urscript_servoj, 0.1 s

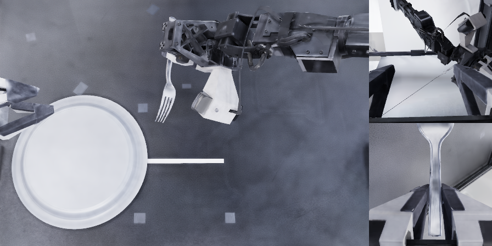R joints -20 9 20 0 17 -106, 165 24 139, 24 66 -72, -4 74 67, 9. L joints 1 -57 65 13 -8 78, 11 176 322, 3 -100 -1, 0 1 -100, 60. Camera -152 -6 785, 28 1 -96, 0 -100 -1
servoj([-0.3447, 0.1608, 0.3493, 0.0012, 0.2913, -1.8560]) # right
rq_move(218) # right
servoj([0.0236, -0.9909, 1.1303, 0.2231, -0.1437, 1.3671]) # left
rq_move(4) # left

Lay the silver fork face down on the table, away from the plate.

servoj([-0.4281, 0.1582, 0.4059, 0.0090, 0.4976, -1.9477]) # right
rq_move(255) # right
rq_move(1) # left
